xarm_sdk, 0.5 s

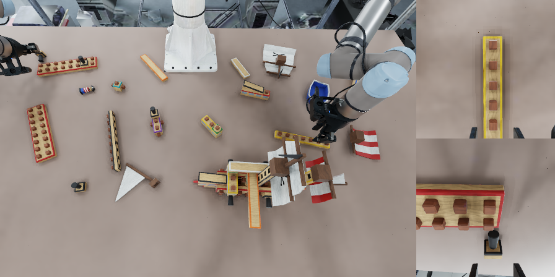R 67 -704 73, -68 -17 -71, 24 -97 0, 47. L 509 468 72, 0 1 -100, -97 26 0, 48. Camera 803 7 704, -42 7 -91, 6 100 5
right.set_servo_cartesian([67.2, -704.2, 72.6, 179.8, 44.7, 13.5])
right.set_gripper_position(456)
left.set_servo_cartesian([509.0, 468.3, 71.7, 179.8, 0.4, -104.9])
left.set_gripper_position(463)

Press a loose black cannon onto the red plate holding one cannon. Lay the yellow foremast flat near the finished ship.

right.set_servo_cartesian([37.3, -711.9, 25.8, 179.9, 44.6, 12.4])
right.set_gripper_position(462)
left.set_servo_cartesian([507.0, 461.8, 17.2, 179.9, 0.3, -104.9])
left.set_gripper_position(462)
